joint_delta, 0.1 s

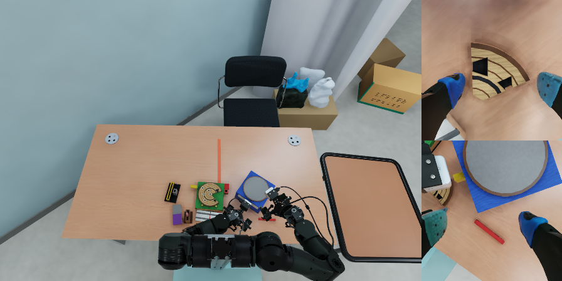R joints -37 70 12 113 58 15 -35, 235 -235 186, 47 32 -82, 57 -82 1, 71. L joints -21 10 68 57 -23 24 54, 207 -111 20, 24 -20 -95, -63 -78 1, 72. Camera -84 30 1320, 51 1 -86, 1 -100 0

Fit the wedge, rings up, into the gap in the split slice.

R500500500500500500500499 L489500520476470500476499
